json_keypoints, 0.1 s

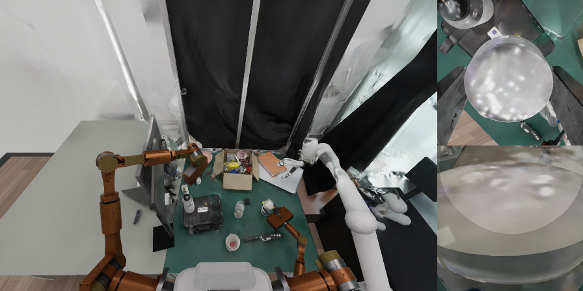R 462 -340 124, 83 51 -22, 52 -85 0, 61. L 481 132 444, 0 0 -100, 84 -54 0, 39. Camera -59 18 1329, 68 -1 -74, 0 -100 0
{"right": {"points": [362.1, -401.4, 150.2, 440.6, -305.5, 124.2, 483.1, -374.4, 124.2]}, "left": {"points": [480.6, 131.9, 564.3, 505.5, 115.9, 444.4, 455.8, 147.7, 444.3]}}

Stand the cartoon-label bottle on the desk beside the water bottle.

{"right": {"points": [360.2, -401.8, 147.9, 441.6, -310.5, 121.8, 478.5, -370.8, 121.6]}, "left": {"points": [480.7, 132.1, 564.2, 500.8, 119.1, 444.3, 460.5, 144.8, 444.2]}}
